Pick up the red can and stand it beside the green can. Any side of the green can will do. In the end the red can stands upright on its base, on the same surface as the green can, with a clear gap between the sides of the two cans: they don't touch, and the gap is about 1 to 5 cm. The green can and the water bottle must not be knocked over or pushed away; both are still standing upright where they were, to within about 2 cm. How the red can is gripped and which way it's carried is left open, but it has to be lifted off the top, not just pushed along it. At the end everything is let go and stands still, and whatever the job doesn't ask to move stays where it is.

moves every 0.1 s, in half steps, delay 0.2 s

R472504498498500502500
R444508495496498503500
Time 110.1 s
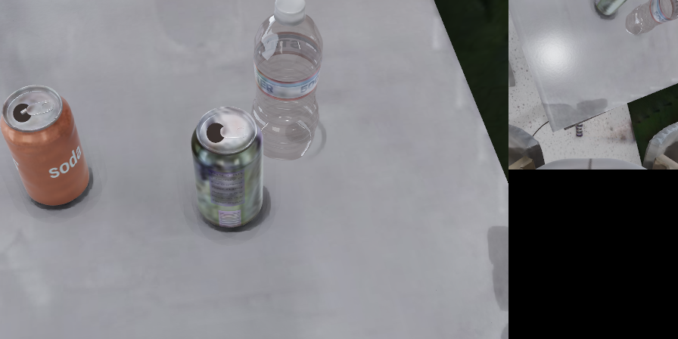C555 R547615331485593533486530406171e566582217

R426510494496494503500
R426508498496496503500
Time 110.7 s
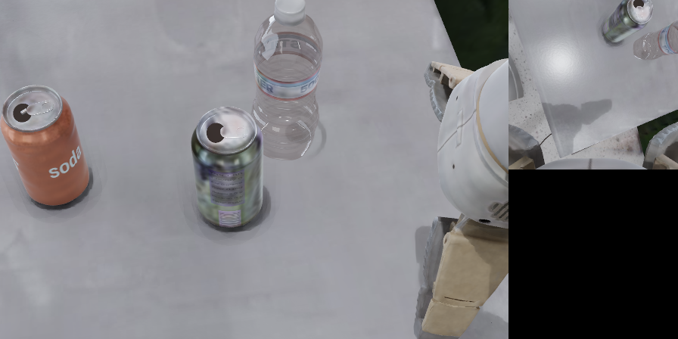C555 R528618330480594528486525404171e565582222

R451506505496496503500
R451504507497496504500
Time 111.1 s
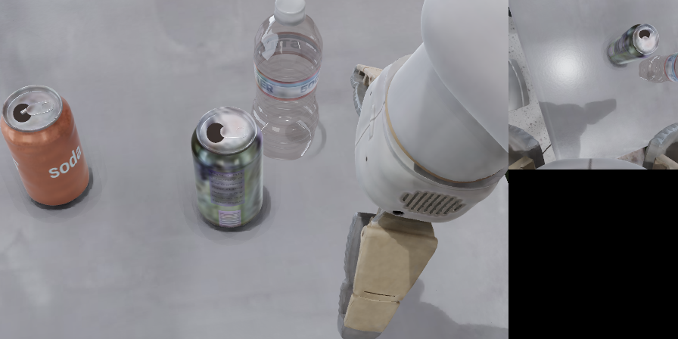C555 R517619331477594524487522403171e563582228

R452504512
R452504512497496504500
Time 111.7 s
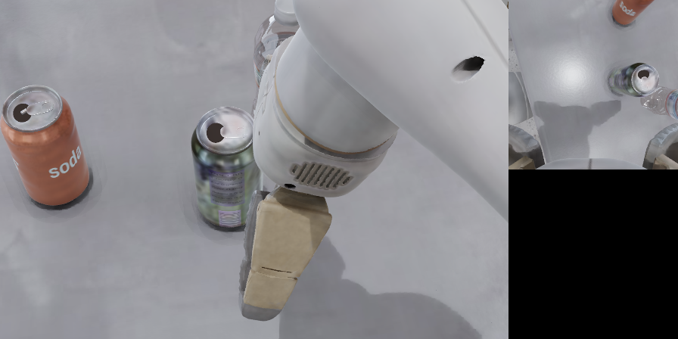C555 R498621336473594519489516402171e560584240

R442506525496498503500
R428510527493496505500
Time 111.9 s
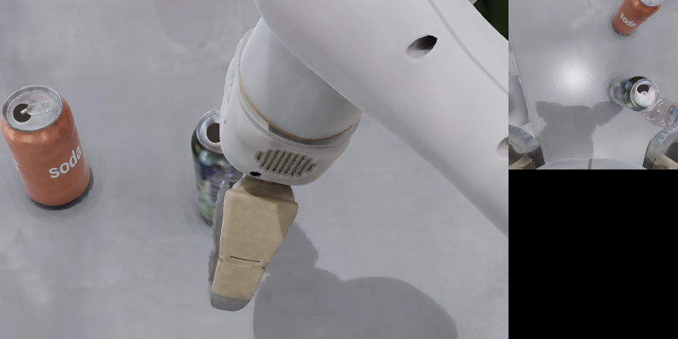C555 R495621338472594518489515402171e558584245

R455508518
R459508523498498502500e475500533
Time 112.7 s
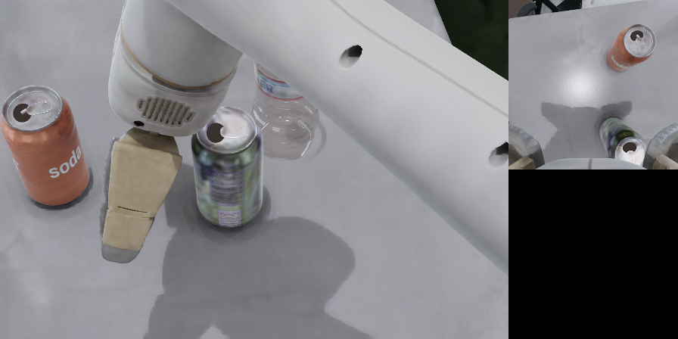C555 R474624349466593511492509401171e547588264

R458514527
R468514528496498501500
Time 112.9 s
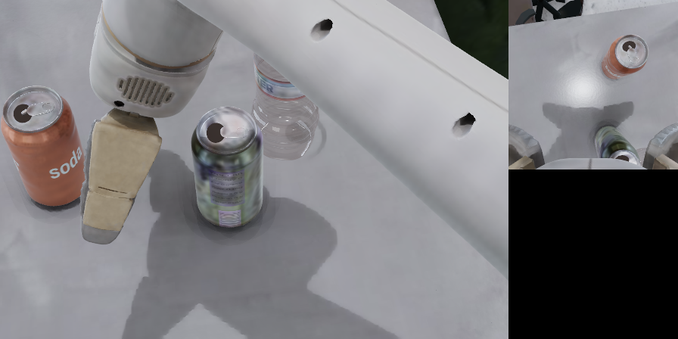C555 R468626353465593508494506400171e544589268

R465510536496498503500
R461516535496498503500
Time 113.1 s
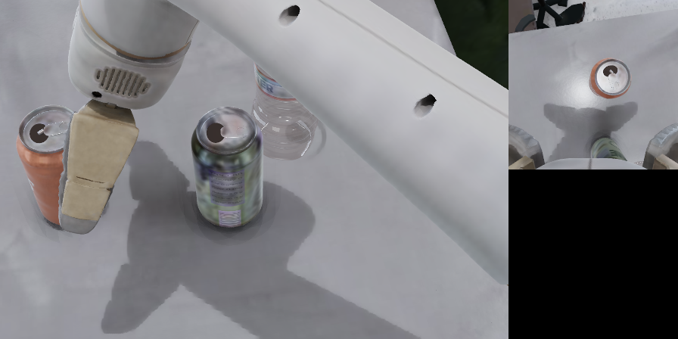C555 R466626355464593507494505400171e541591273

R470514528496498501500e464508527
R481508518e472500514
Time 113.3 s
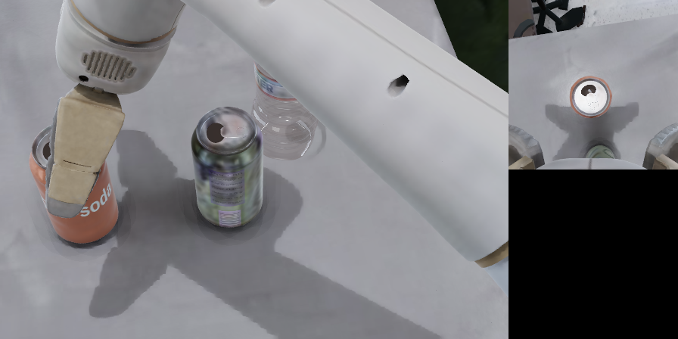C555 R462628359463593505494504400171e538593277

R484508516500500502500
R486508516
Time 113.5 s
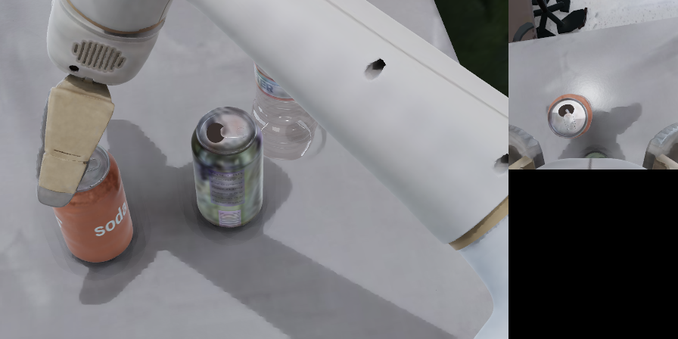C555 R460629361462593504495502400171e535593279

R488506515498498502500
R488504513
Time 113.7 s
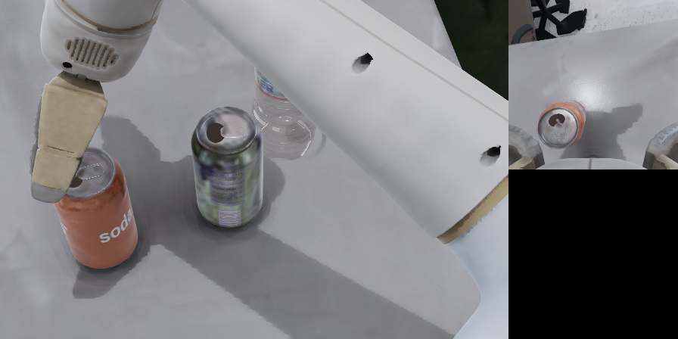C555 R458630362461592504495502400171e533594280

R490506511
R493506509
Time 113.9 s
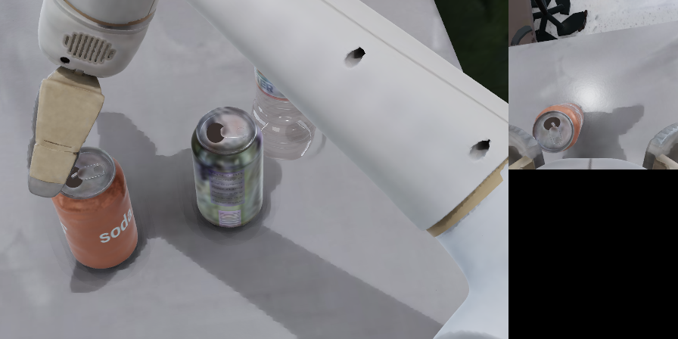C555 R457630364461592503495501400171e532595282

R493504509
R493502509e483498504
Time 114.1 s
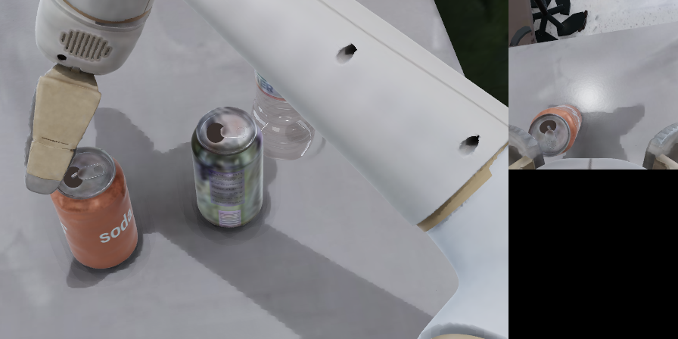C555 R457631365461592503496501400171e531595283

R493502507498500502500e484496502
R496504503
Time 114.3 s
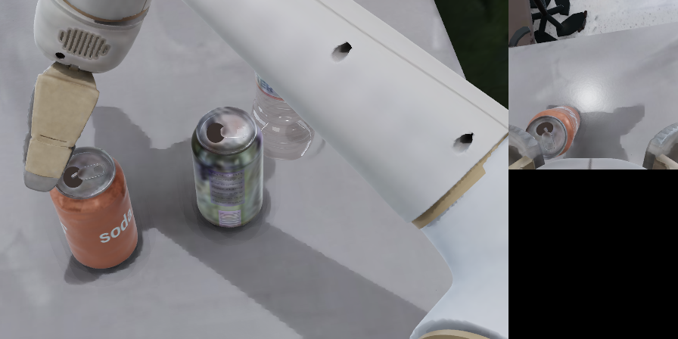C555 R456631366460592503496501400171e530595283

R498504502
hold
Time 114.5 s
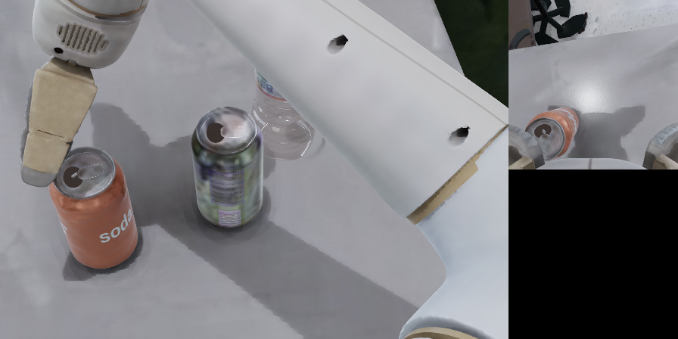C555 R456631366460592502495500400171e529595283

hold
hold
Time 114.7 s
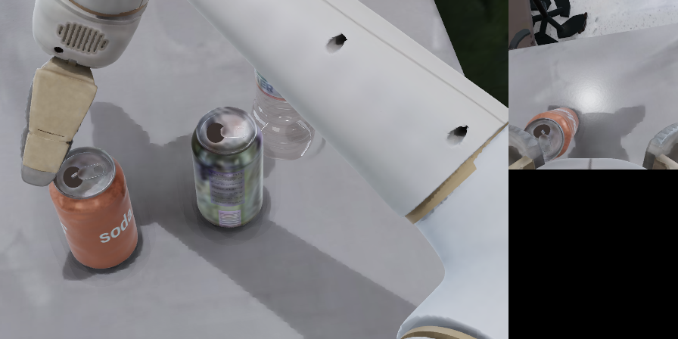C555 R455631366460592502495500400171e530595283

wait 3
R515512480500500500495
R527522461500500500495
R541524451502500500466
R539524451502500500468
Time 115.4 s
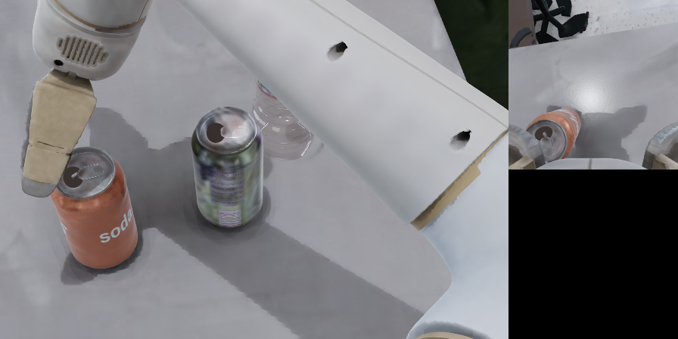C555 R457635362460592501496500400167e533593280

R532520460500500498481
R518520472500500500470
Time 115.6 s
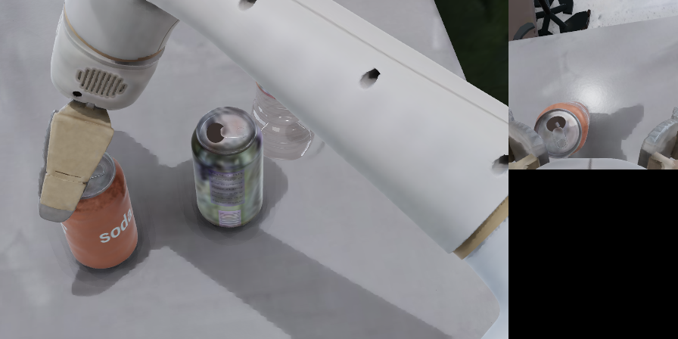C555 R461638357460592502496500400139e538591275

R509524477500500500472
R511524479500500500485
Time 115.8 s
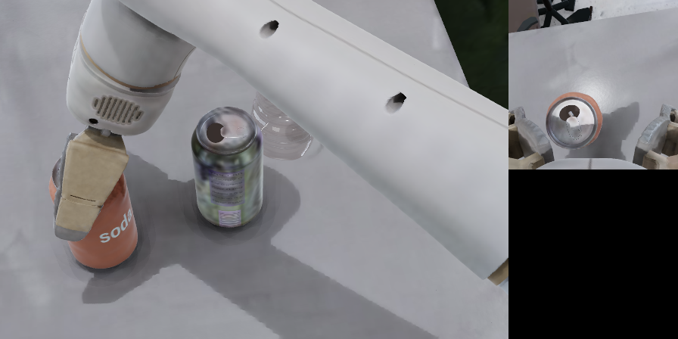C555 R462640355460592502496500400124e541590272

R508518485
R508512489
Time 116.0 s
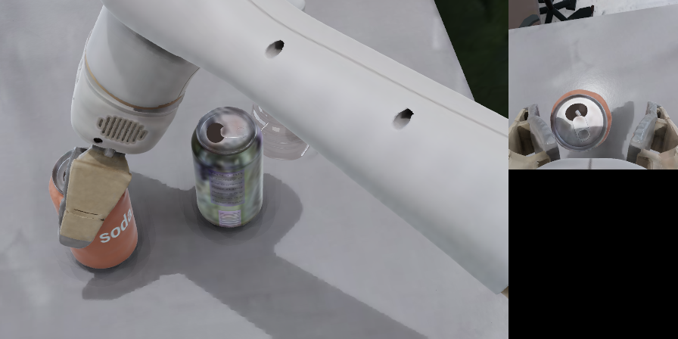C555 R463643352460592501496500400110e542590270

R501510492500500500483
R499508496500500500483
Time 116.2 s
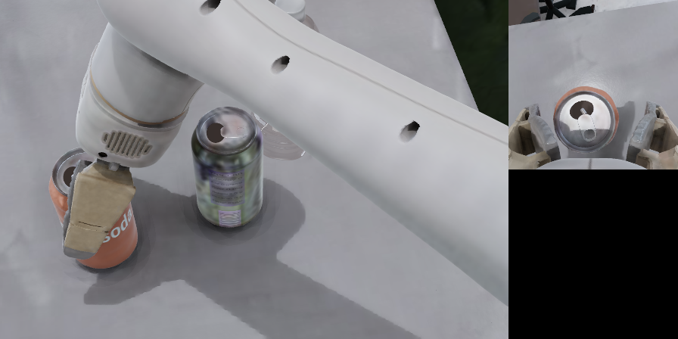C555 R463645351460592501496500400110e543589269

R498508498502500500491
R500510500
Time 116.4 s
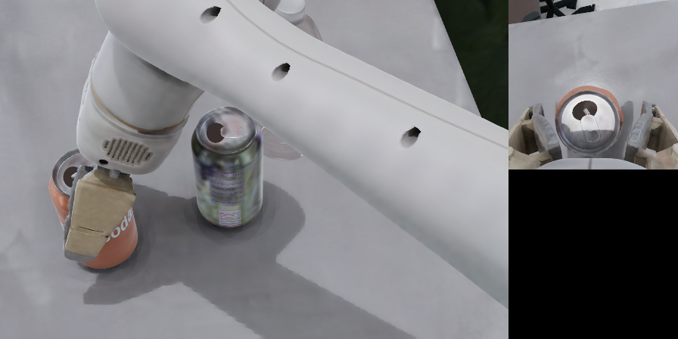C555 R463646351460592501496500400094e543589269

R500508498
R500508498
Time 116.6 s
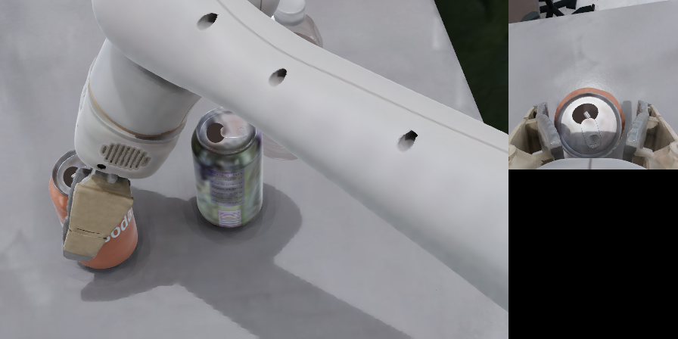C555 R463647351460592502496500400094e543589269

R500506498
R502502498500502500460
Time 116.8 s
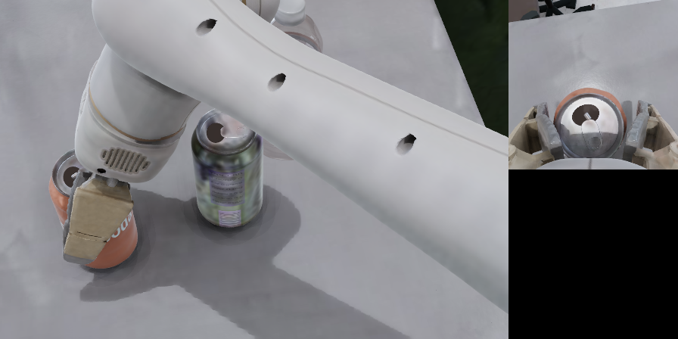C555 R462648351460592502496501400094e543589269

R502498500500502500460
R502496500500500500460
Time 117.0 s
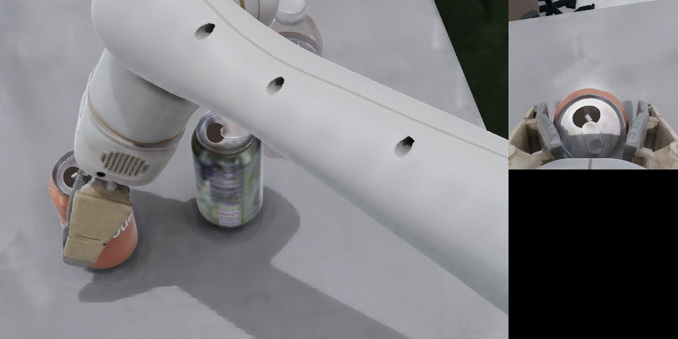C555 R462648350460592502496500400080e544589269

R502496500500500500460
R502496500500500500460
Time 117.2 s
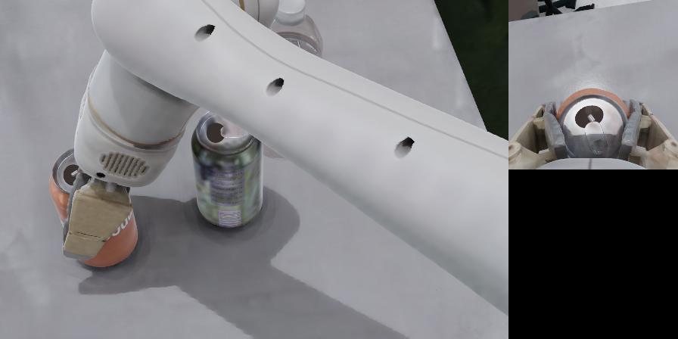C555 R462649350460592502496500400076e544589269

R500498500500500500460
hold
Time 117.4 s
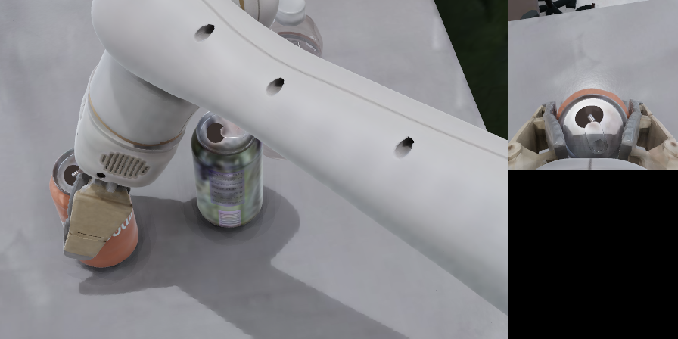C555 R463648350460592502496500400076e544589269

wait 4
R502476502
R501452504
R504430517502498500490
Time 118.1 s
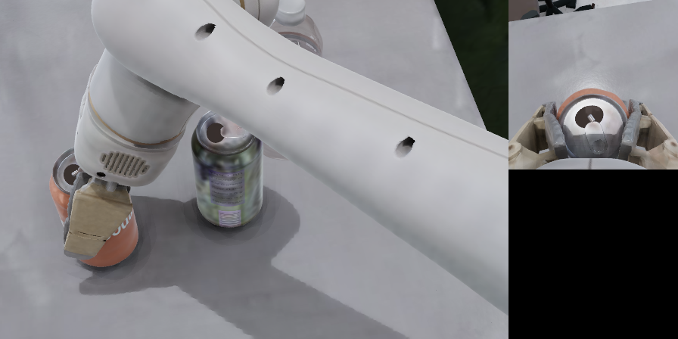C555 R463647350461592501496500400076e543589269

R509420525502494500490
R511464536500494502490
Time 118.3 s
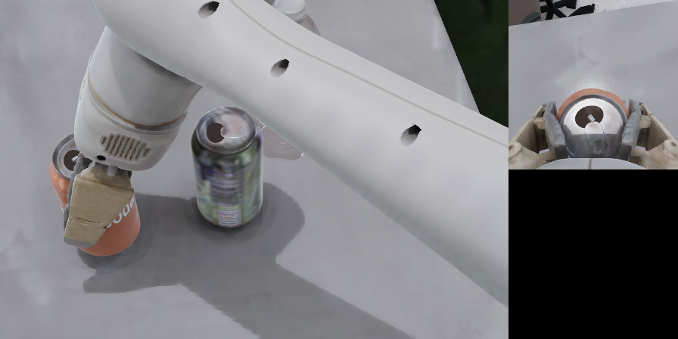C555 R464640352461592502496500400076e542589270

R511510538500494502490
R516526532
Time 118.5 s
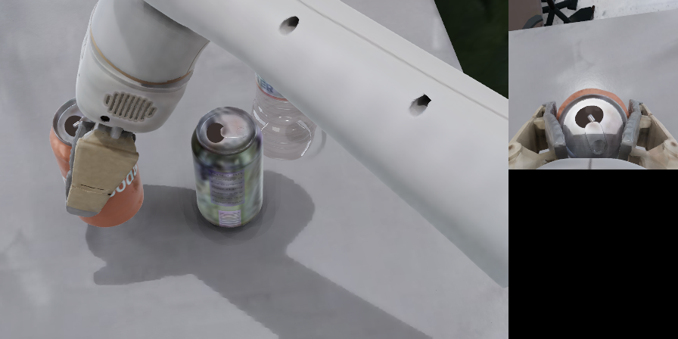C555 R465634355460592501499501400076e541590272

R515518526500498500490
R508510515
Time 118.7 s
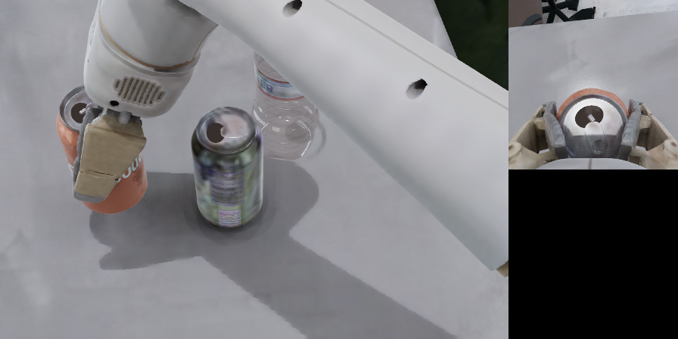C555 R466636358460592500501501400076e540592275

R505514507
R503516504
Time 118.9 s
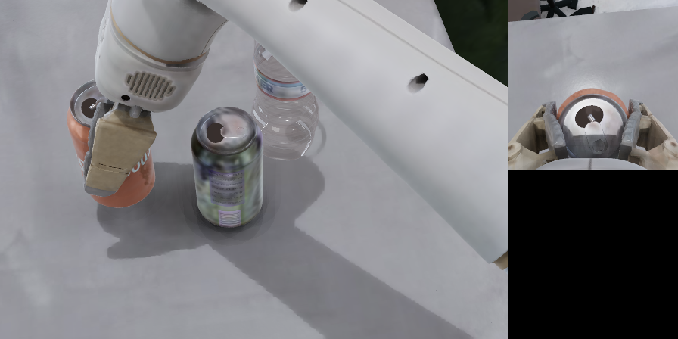C555 R467638360460592500502501400076e540592276

R504518503
R502518500498498498490
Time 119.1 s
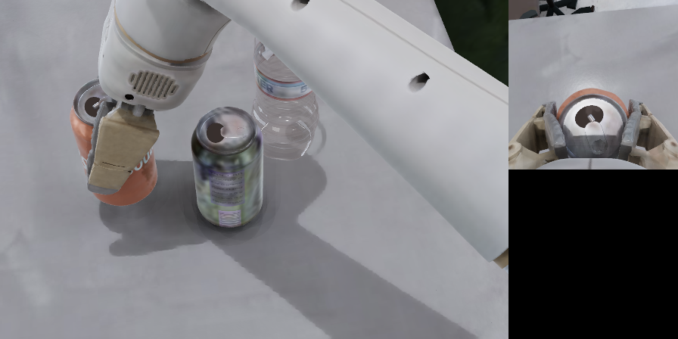C555 R468638361460592501501501400076e540593276

R502516500
R500516502
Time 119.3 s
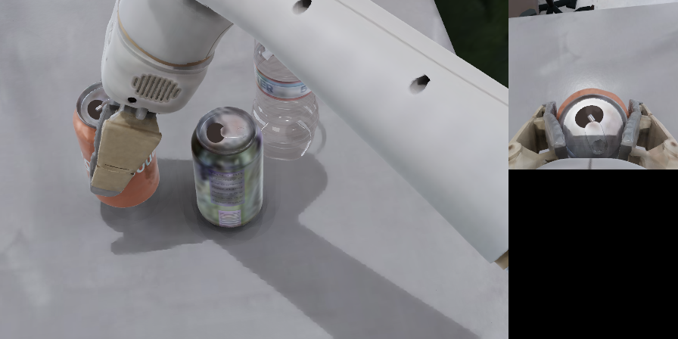C555 R468640361460592500502501400076e540593276

R502516502
R502516500
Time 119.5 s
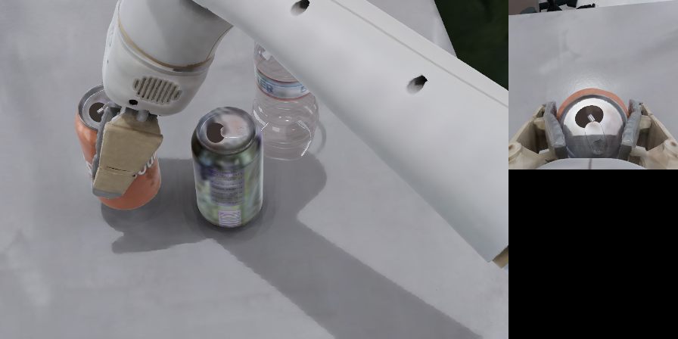C555 R468641361460592500502501400076e540593277

R502512500
R500508498
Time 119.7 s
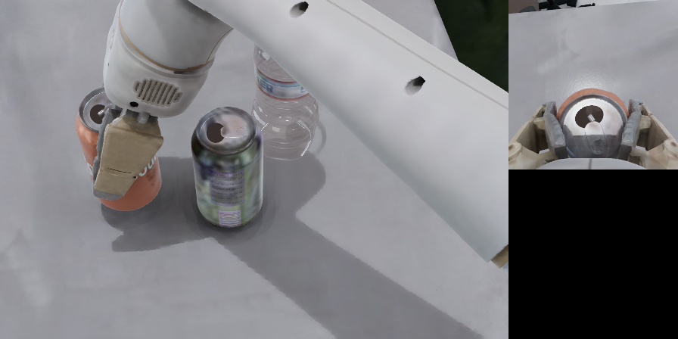C555 R468642361460592500502501400076e540593277

R500506498
R500504498
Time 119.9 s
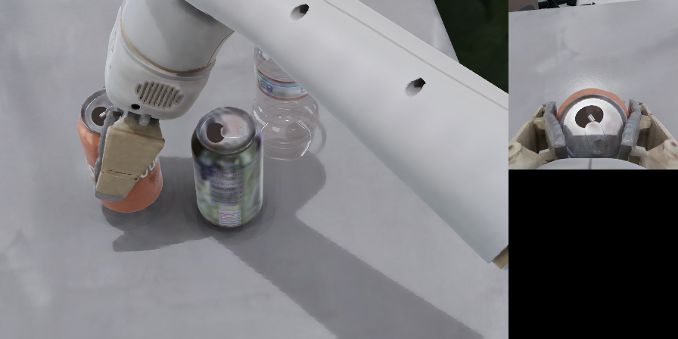C555 R468642361460592500502501400076e540593277

hold
hold
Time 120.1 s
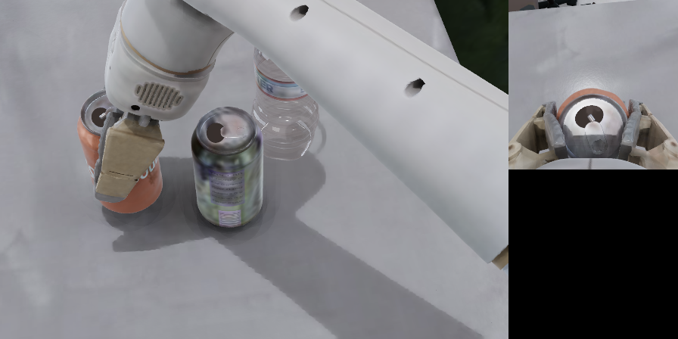C555 R468643361460592500502500400076e540593277

hold
hold
hold
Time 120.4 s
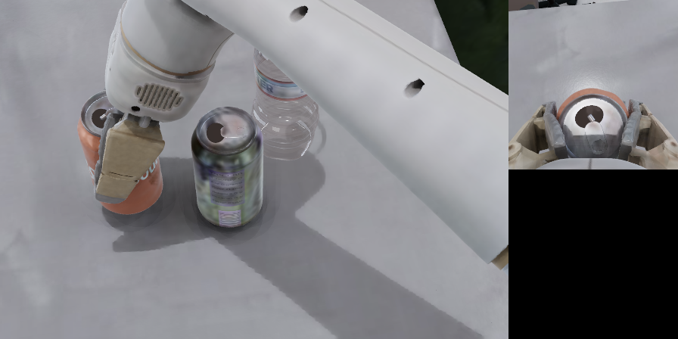C555 R468643361461592499502500400076e540593277

hold
R502508500
R502516500
R504518501
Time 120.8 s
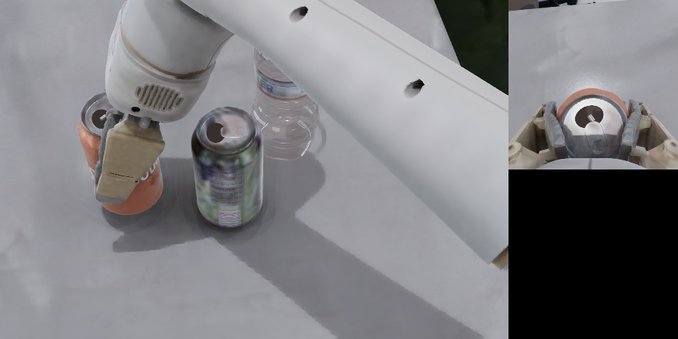C555 R468643361460592500502500400076e540593277

R504514501
R504512501
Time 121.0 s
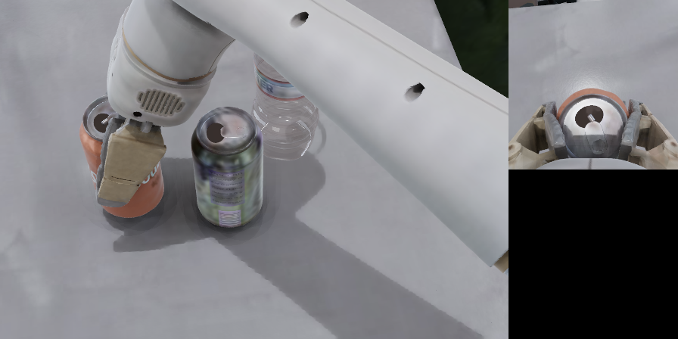C555 R468645361460592500502501400076e540593277

R502512500
R500514500
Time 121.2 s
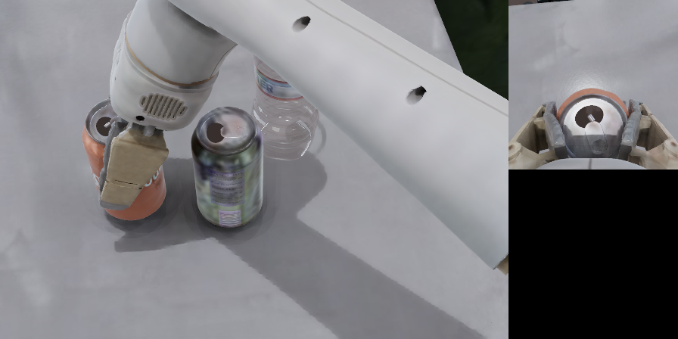C555 R469646361460592500502501400076e541593276

R500514500
R500510500
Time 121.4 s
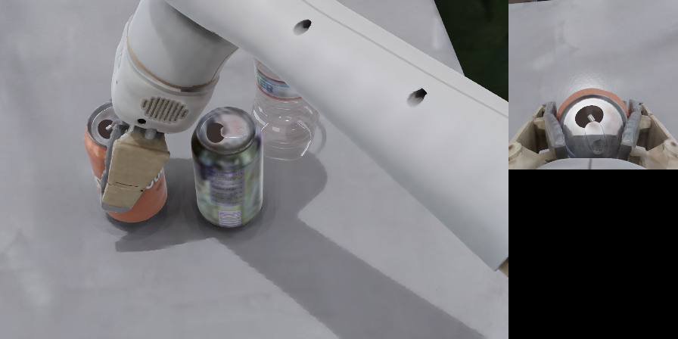C555 R469647361460592500502501400076e541593276

R502506500
hold
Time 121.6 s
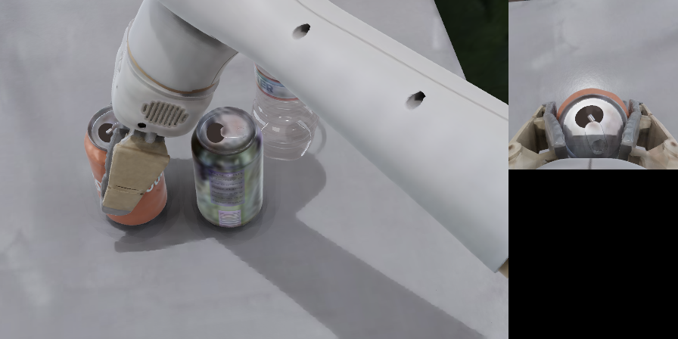C555 R469648361461592500502501400076e541593276

hold
hold
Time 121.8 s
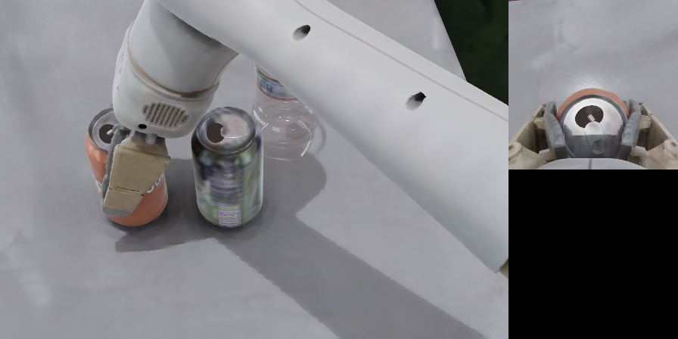C555 R469648361461592500502500400076e541593277

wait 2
R500500500500498500532
R500500500500498500532
R500498500500500502526
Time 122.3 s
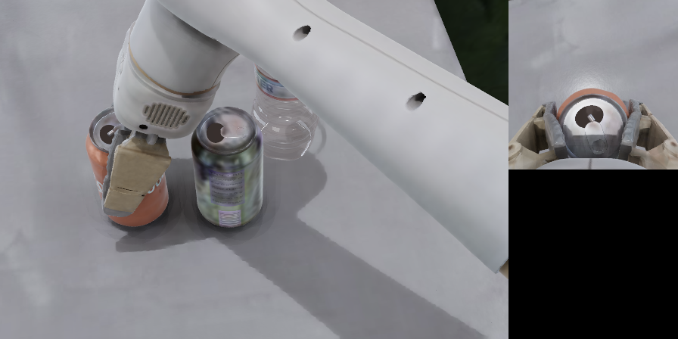C555 R469649361461592499503501400081e541593277

R498498500500500502507
hold
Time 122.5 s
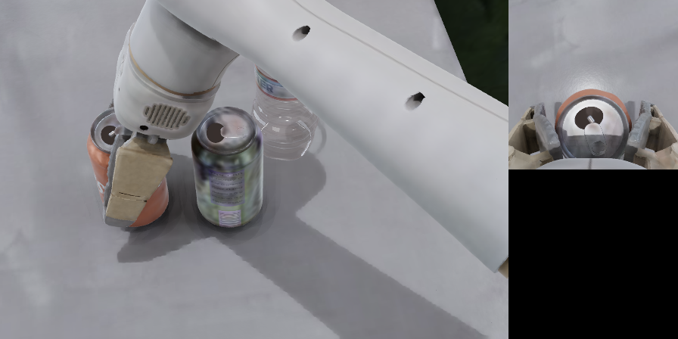C555 R469649361460592499503500400105e541594277

hold
hold
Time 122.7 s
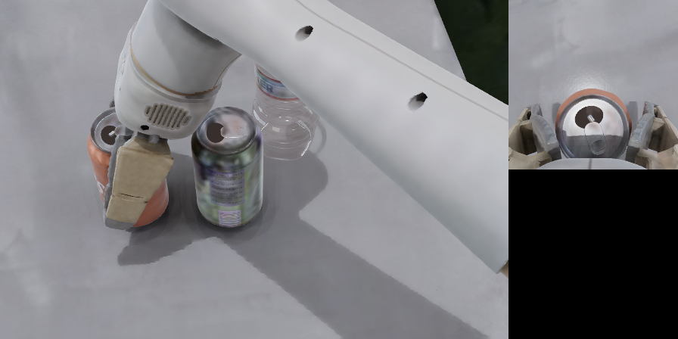C555 R469649361460592499503500400106e541594277

R508478501
R516458502
R528438504502500500540
R534424503502500500540
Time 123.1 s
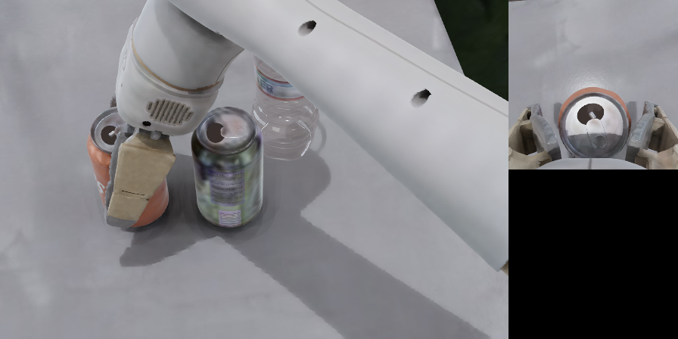C555 R471645361460592499503500400106e541593276

R534424505502502500540
R527432506502500500533
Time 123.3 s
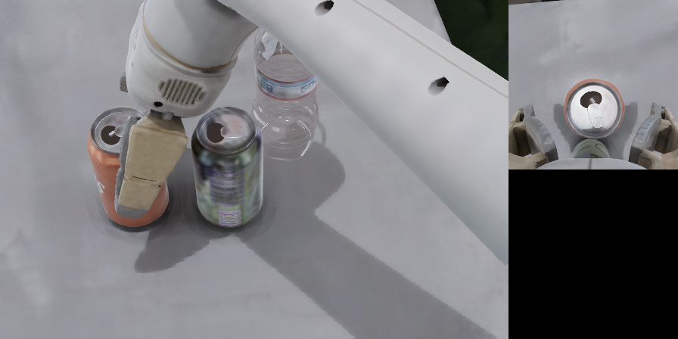C555 R474637361461592499503500400138e541593276

R514462502500500500520
R502490502500500500508
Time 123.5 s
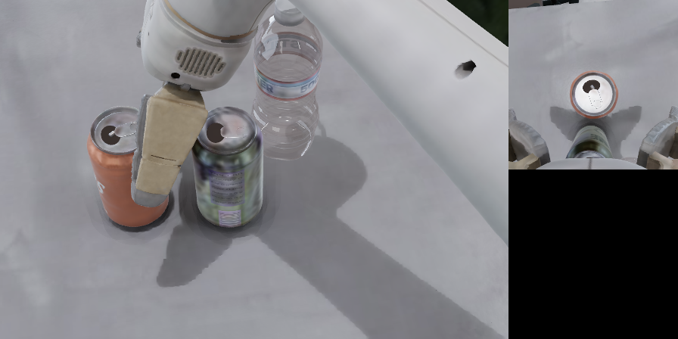C555 R478630361461592499503500400163e541593276

hold
hold
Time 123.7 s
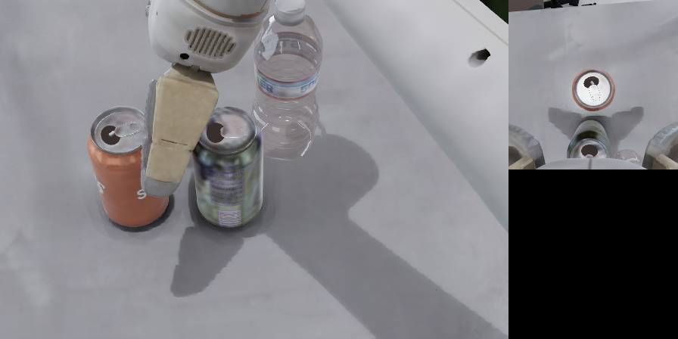C555 R478629362461592499503500400170e541593276

hold
hold
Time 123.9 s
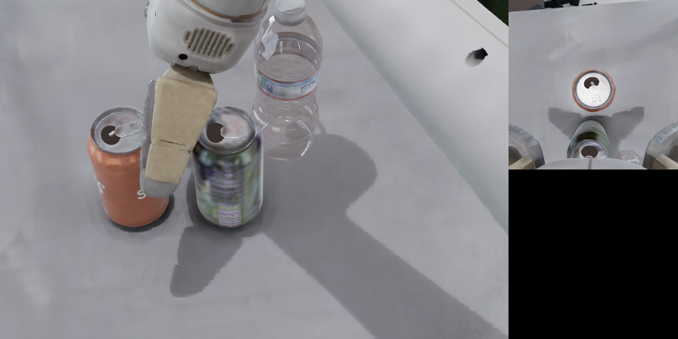C555 R478629362461592499503500400170e541593276

hold
hold
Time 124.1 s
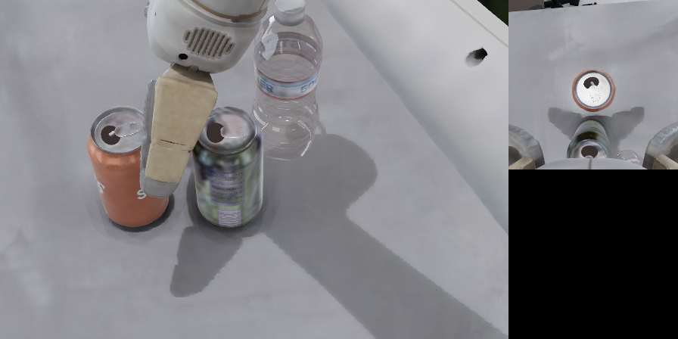C555 R478629362461592499503500400170e541593276

hold
hold
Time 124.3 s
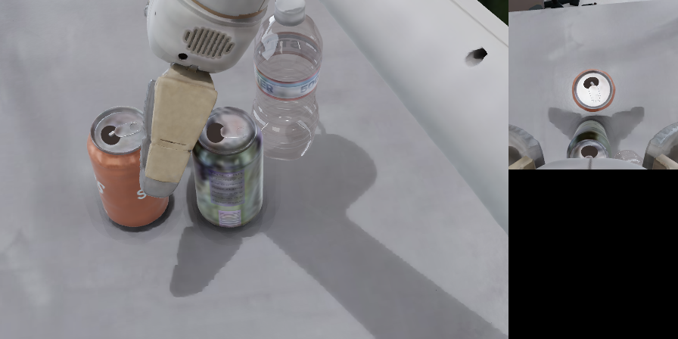C555 R478629362461592499503500400170e541593276

hold
hold
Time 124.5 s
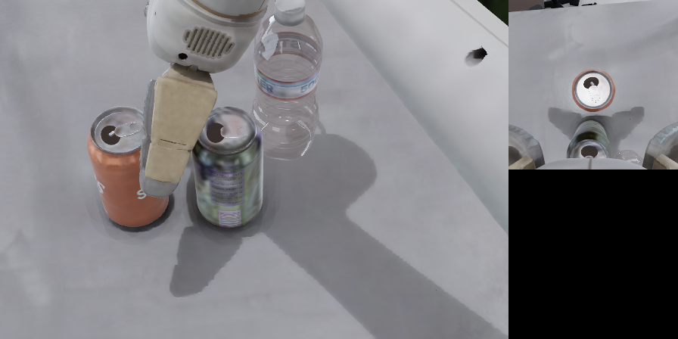C555 R478629362461592499503500400170e541593276

hold
hold
